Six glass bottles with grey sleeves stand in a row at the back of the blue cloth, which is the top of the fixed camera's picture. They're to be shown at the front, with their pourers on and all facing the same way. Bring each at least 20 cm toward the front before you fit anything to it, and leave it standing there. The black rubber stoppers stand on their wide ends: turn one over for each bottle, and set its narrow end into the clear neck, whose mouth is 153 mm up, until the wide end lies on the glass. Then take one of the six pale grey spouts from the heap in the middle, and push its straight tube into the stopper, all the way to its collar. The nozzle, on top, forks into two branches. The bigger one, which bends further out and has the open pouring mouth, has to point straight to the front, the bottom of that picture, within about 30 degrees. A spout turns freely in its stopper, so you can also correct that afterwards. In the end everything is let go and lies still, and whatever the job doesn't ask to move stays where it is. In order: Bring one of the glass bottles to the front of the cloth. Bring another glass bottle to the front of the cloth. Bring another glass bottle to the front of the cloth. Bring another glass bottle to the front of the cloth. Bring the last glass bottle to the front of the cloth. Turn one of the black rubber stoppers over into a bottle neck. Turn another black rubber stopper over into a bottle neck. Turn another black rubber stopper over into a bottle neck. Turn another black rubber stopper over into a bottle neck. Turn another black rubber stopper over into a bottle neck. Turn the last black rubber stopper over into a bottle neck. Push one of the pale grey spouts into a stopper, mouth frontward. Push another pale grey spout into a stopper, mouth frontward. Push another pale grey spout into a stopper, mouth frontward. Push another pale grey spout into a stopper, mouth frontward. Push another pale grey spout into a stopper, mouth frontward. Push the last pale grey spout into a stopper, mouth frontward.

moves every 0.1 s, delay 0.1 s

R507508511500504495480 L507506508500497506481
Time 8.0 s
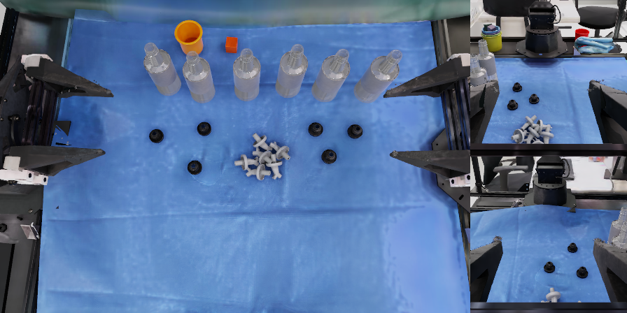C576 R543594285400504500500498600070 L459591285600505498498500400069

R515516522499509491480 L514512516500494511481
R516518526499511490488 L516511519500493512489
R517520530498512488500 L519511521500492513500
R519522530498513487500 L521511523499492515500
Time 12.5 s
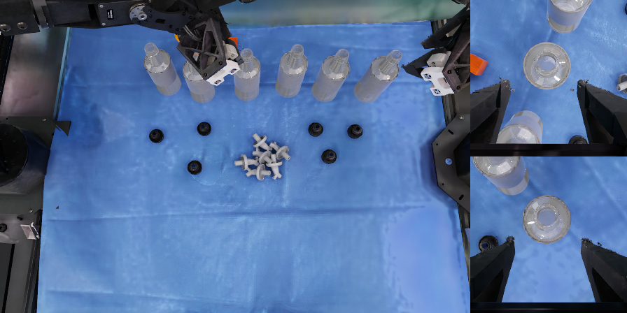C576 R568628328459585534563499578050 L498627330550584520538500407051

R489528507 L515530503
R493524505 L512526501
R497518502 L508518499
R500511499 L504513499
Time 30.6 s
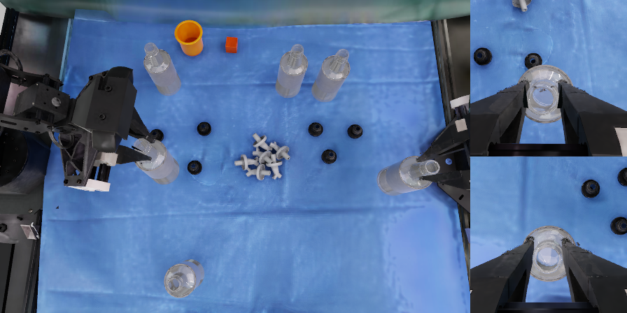C576 R563620273450586494488499599020 L464619280552585492486499401021

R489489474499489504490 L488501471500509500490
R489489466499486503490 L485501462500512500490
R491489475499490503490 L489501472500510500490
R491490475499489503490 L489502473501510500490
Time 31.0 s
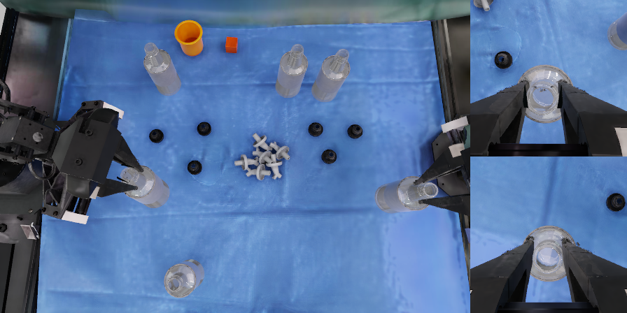C576 R562620265451587488475500597020 L460619268551585485474499404021

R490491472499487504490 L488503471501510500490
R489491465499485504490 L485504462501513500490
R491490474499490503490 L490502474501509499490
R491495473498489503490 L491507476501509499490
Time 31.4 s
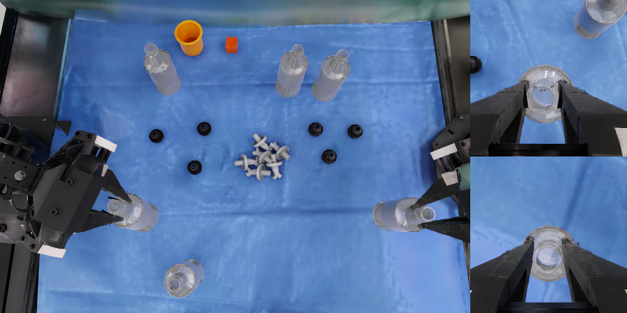C576 R560621256454587482462499592020 L456619257548585479462499408021

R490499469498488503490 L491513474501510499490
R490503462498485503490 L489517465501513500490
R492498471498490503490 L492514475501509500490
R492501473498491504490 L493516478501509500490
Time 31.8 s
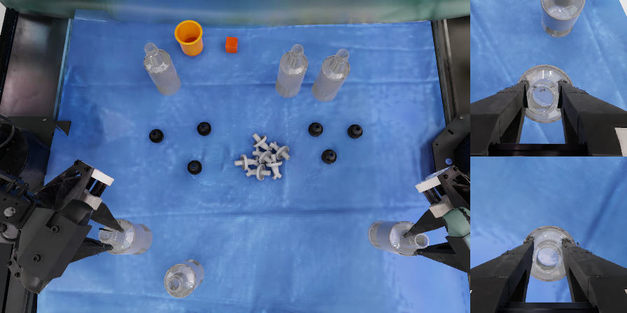C576 R559625246457587475449499586020 L453623247546585473450499413021

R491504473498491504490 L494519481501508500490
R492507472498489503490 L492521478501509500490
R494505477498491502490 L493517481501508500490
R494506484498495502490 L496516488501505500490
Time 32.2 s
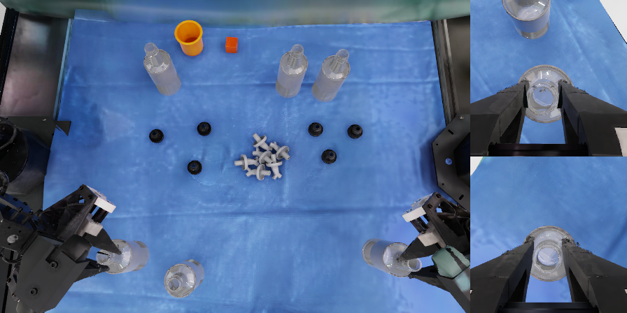C576 R557630239460587471439499580020 L451628240543585469443499418021

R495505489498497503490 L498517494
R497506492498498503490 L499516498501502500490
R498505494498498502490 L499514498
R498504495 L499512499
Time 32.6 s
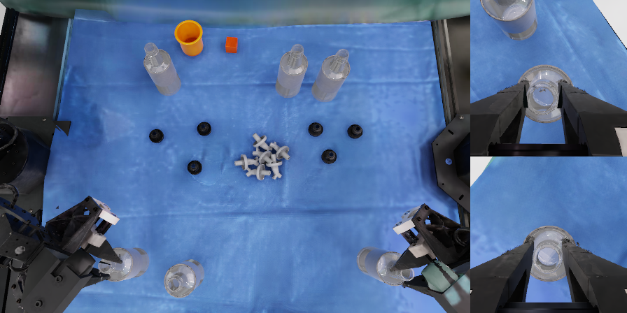C576 R557633236460586469437499578020 L450633239542585468441499419021

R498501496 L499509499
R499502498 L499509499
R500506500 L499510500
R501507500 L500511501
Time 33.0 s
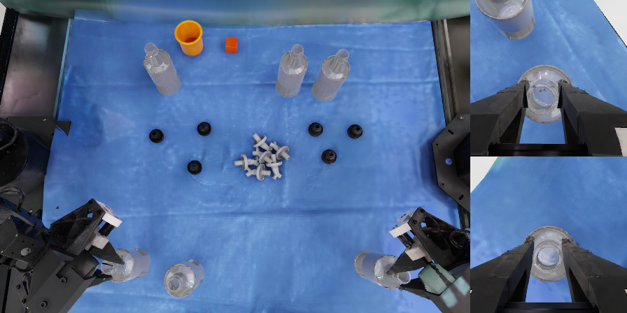C576 R556634235458585467437499578020 L450635238542585468441499420021

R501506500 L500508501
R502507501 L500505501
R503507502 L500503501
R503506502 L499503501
